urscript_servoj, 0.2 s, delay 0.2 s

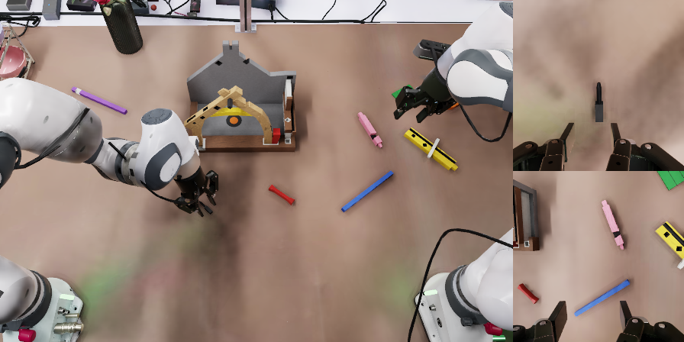R joints 48 -26 -37 -145 -2 127 13, 412 -405 259, 0 25 -97, 3 -97 -25, 61. L joints -27 16 -26 -142 -29 155 -68, 255 124 44, -24 -23 -94, 69 -72 0, 42. Camera -188 0 1147, 45 -2 -89, -1 -100 1
servoj([0.8400, -0.4583, -0.6490, -2.5351, -0.0388, 2.2216, 0.2333]) # right
rq_move(79) # right
servoj([-0.4686, 0.2739, -0.4502, -2.4740, -0.5078, 2.7003, -1.1943]) # left
rq_move(132) # left

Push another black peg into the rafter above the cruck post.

rq_move(81) # right
servoj([-0.4760, 0.3499, -0.4455, -2.4418, -0.4984, 2.7361, -1.1842]) # left
rq_move(130) # left
